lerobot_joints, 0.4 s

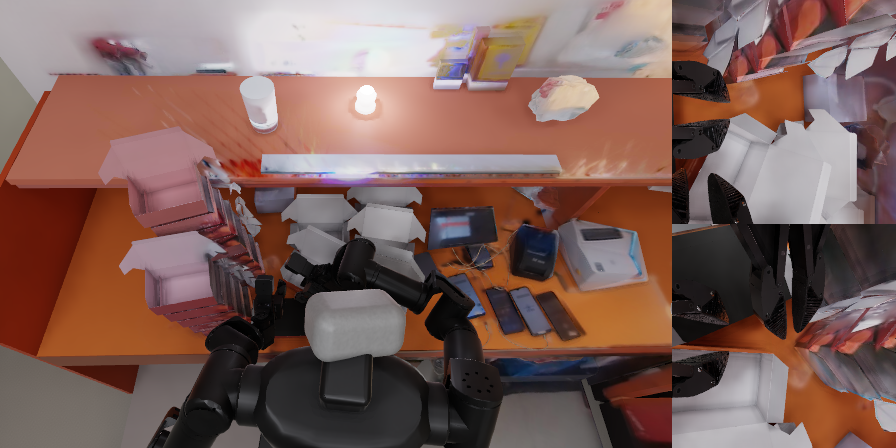R joints -57 -10 69 -99 -62 75 -13, 382 154 107, 19 45 -87, 95 -31 5, 31. L joints 28 24 -3 -141 41 46 37, 395 235 124, 82 6 -58, 7 -100 0, 18. Camera -101 19 1321, 52 3 -85, 9 -100 2
{"right_j1.pos": -56.5, "right_j2.pos": -10.0, "right_j3.pos": 69.2, "right_j4.pos": -98.5, "right_j5.pos": -62.3, "right_j6.pos": 74.8, "right_j7.pos": -12.8, "right_grip.pos": 34, "left_j1.pos": 27.5, "left_j2.pos": 24.0, "left_j3.pos": -2.6, "left_j4.pos": -141.2, "left_j5.pos": 41.0, "left_j6.pos": 45.5, "left_j7.pos": 37.0, "left_grip.pos": 19}

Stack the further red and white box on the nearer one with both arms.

{"right_j1.pos": -58.6, "right_j2.pos": -10.0, "right_j3.pos": 72.0, "right_j4.pos": -95.7, "right_j5.pos": -67.1, "right_j6.pos": 71.3, "right_j7.pos": -16.7, "right_grip.pos": 29, "left_j1.pos": 24.6, "left_j2.pos": 23.7, "left_j3.pos": -4.2, "left_j4.pos": -137.5, "left_j5.pos": 39.9, "left_j6.pos": 44.6, "left_j7.pos": 36.1, "left_grip.pos": 21}
